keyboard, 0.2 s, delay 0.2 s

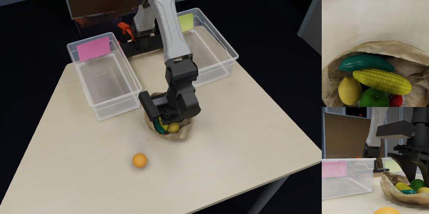R 55 846 591, -21 98 4, -43 -13 89, 53. Camera 880, 0 81 59, 100 0 0

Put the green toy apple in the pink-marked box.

> x1
